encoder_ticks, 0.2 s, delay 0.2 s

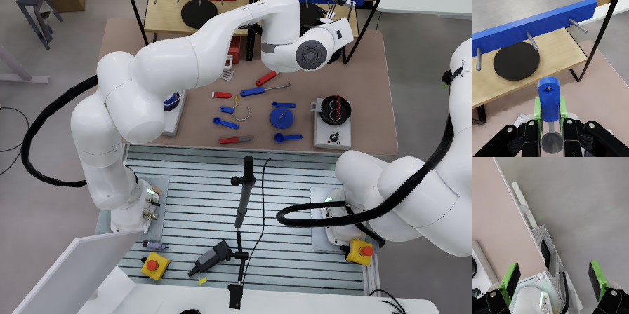R joints -23 -42 -19 -143 -9 116 -14, 296 -678 249, 24 -9 -97, -36 -93 0, 87. L joints -63 17 3 -92 53 140 -71, 451 -246 309, 75 -29 -59, -37 -93 -2, 22. Camera -303 9 1130, 36 1 -93, 4 -100 1
1789,1574,1835,421,1945,3368,1894,87,1331,2236,2079,1007,2651,3644,1241,22

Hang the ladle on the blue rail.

1789,1574,1835,421,1945,3368,1894,87,1311,2456,2077,1329,2614,3552,1280,0
